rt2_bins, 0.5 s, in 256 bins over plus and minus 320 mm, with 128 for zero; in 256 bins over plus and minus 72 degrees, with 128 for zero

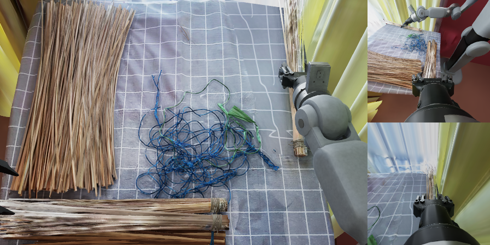R 751 -200 15, 82 -1 -58, -2 -100 0, 49. L 350 374 180, -4 -58 -81, -98 -13 14, 76. Camera 98 59 995, 44 1 -90, 3 -100 0

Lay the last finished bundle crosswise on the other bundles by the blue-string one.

0 128 131 141 128 128 128 242 128 128 128 128 128 128 64
